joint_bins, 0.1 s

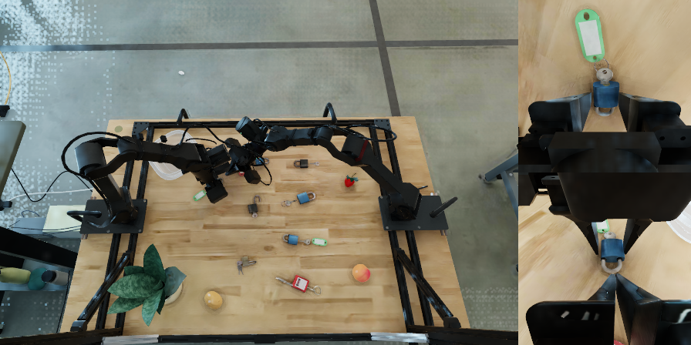R joints -25 144 104 -10 -42 -38, 151 120 33, -39 72 -57, 88 47 -1, 0. L joints 29 99 51 -32 -1 -6, 121 174 17, 9 -15 -98, 88 47 0, 32. Camera -312 10 1037, 42 0 -91, -1 -100 -1

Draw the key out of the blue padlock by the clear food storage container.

130 131 133 128 129 130 0 127 123 122 132 126 127 144
